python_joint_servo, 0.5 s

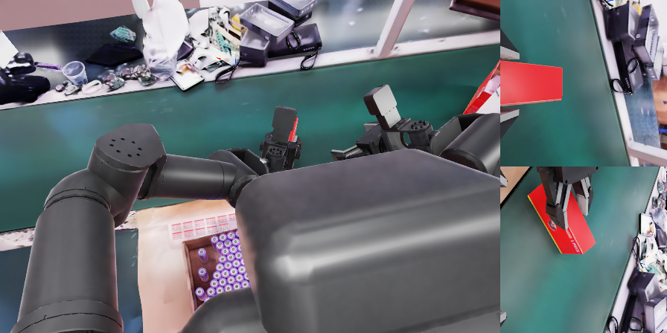R joints 2 -46 5 -127 -48 61 0, 433 -227 153, 61 36 -71, 51 -86 -1, 107. L joints 107 171 56 -79 101 -15 44, 513 -103 79, 74 -35 -58, -43 -90 0, 51. Camera 16 78 852, 48 -9 -87, -18 -98 0
right.servo_j([0.039, -0.797, 0.081, -2.221, -0.831, 1.067, -0.003])
right.gripper.move(0.107)
left.servo_j([1.865, 2.977, 0.985, -1.386, 1.763, -0.258, 0.768])
left.gripper.move(0.051)

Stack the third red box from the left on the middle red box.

left.servo_j([1.866, 2.977, 0.987, -1.386, 1.762, -0.257, 0.770])
left.gripper.move(0.038)
